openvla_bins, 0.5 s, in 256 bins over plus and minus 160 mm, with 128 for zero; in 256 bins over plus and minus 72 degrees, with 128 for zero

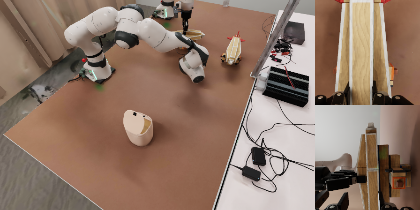R 234 -427 1246, -2 -78 63, 2 63 78, 48. L 211 -571 1340, 2 62 78, -2 -78 62, 32. Camera 848, -3 -62 -78

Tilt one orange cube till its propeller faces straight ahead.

128 128 128 128 128 128 140 128 125 125 128 128 128 128
